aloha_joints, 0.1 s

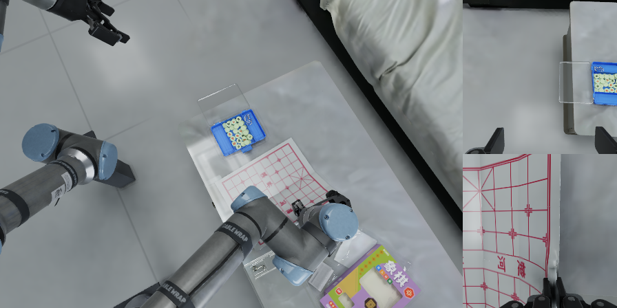R joints -73 -108 -102 -60 90 13, 587 -266 111, 0 0 -100, 5 -100 0, 9. L joints -43 -53 -110 -86 70 41, 370 371 423, 48 1 -88, 3 -100 1, 88. Camera 393 -162 984, 11 21 -97, 88 -47 0
[-0.756, -0.917, -1.924, -1.504, 1.223, 0.718, 1.00, -1.276, -1.884, -1.774, -1.050, 1.573, 0.233, 0.10]

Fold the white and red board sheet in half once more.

[-0.756, -0.917, -1.924, -1.504, 1.223, 0.718, 1.00, -1.278, -1.886, -1.775, -1.047, 1.573, 0.232, 0.00]
